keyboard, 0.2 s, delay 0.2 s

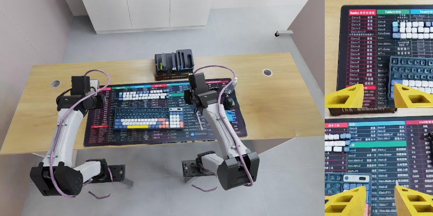R 135 732 441, -2 81 59, 100 -1 5, 30. L -317 725 410, -4 85 53, 100 1 7, 29. Camera 936, -1 89 45, 100 1 0

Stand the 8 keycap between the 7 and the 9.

esc
